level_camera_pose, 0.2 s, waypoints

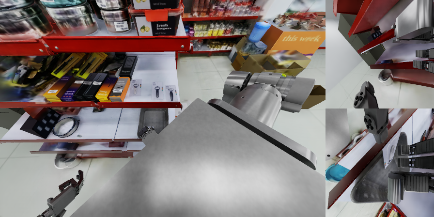R -113 725 267, -19 91 37, 16 40 -90, 38, tips -59 -67 136, -67 -111 133, -44 -130 133, -6 -90 64. L -655 832 -16, -92 28 28, 34 22 91, 129, tips -62 47 147, -94 191 126, -74 219 119, -11 105 32. Base. Head -45 55. Camera 805, -1 81 58, 100 2 0
R472681317481591537516540410038t500500500i500500500m500500500r500500500 L336708246408528528534522591129t500500500i500500500m500500500r500500500 B500500500 E500500

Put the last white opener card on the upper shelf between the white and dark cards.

R472682317481591537516540410040t500499500 Li500501500 E501500
